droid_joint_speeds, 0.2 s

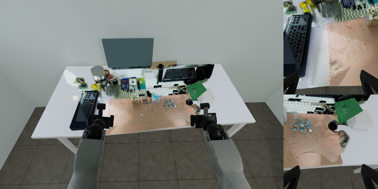R joints 6 -8 0 98 0 -39 0, 597 -280 225, 80 -6 -60, 2 -99 13, 89. L joints -6 8 1 -98 0 41 0, 593 294 218, 77 10 -63, 0 -99 -15, 89. Torso joints -100. Base. Camera 158 61 943, 64 0 -77, 0 -100 0

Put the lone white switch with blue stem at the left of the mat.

[0.00, 0.00, 0.00, 0.00, 0.00, 0.00, 0.00, 0.01, 0.00, 0.00, 0.00, 0.00, 0.00, 0.00, 0.00, 0.01, 0.000, 0.047, 0.013, 0.00]
